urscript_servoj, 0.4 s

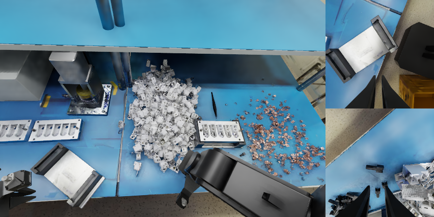R joints -74 28 103 -72 20 65 -2, 501 -218 25, 14 -9 -99, 61 79 2, 23. L joints 56 -47 -65 88 67 -34 -68, 452 205 133, 11 -32 -94, -94 -34 0, 9. Camera 432 -68 553, 50 -10 -86, -7 -99 8
servoj([-1.2862, 0.4944, 1.8024, -1.2584, 0.3518, 1.1265, -0.0280]) # right
rq_move(197) # right
servoj([0.9758, -0.8236, -1.1345, 1.5369, 1.1617, -0.5886, -1.1836]) # left
rq_move(232) # left

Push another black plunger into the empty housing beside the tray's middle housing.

servoj([-1.2909, 0.4968, 1.8151, -1.2448, 0.3641, 1.1146, -0.0507]) # right
rq_move(199) # right
